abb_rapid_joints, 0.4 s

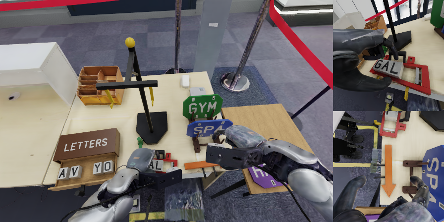R joints -27 -38 38 -103 16 27 22, 395 -198 170, 0 32 -95, 100 6 2, 77, tips 72 59 132, 64 161 132, 38 110 68, 21 117 74, -1 120 70. L joints -24 -3 -48 -64 -49 -8 21, 390 14 39, 4 -30 -95, -100 7 -6, 50, tips 54 -88 138, 45 -157 139, 17 -115 74, -1 -124 83, -22 -128 77. Camera 227 -36 638, 58 0 -82, -4 -100 -3
T_ROB_R: MoveAbsJ [-26.5,-37.9,38.1,-103.3,15.7,27.5,21.5], vmax, fine, tool0;
T_ROB_R: g_MoveTo 77.1;
T_ROB_R: Set_thumb [71.8,58.5,132.4];
T_ROB_R: Set_index [64.3,161.5,131.9];
T_ROB_R: Set_middle [37.6,110.2,68.0];
T_ROB_R: Set_ring [20.6,116.6,74.0];
T_ROB_R: Set_little [-0.9,119.9,69.7];
T_ROB_L: MoveAbsJ [-24.0,-3.5,-48.0,-63.9,-49.5,-8.5,21.5], vmax, fine, tool0;
T_ROB_L: g_MoveTo 49.9;
T_ROB_L: Set_thumb [54.4,-87.9,137.7];
T_ROB_L: Set_index [44.9,-157.2,138.9];
T_ROB_L: Set_middle [16.9,-115.4,74.2];
T_ROB_L: Set_ring [-0.8,-124.4,83.5];
T_ROB_L: Set_little [-22.3,-127.9,77.2];

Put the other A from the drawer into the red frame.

T_ROB_R: g_MoveTo 78.2;
T_ROB_R: Set_thumb [71.8,58.7,132.5];
T_ROB_R: Set_index [64.3,161.8,131.9];
T_ROB_L: MoveAbsJ [-23.0,-0.7,-47.2,-71.1,-48.4,-12.6,23.6], vmax, fine, tool0;
T_ROB_L: g_MoveTo 51.8;
T_ROB_L: Set_thumb [54.4,-88.1,137.7];
T_ROB_L: Set_index [45.1,-157.8,138.9];
T_ROB_L: Set_ring [-0.8,-124.4,83.4];
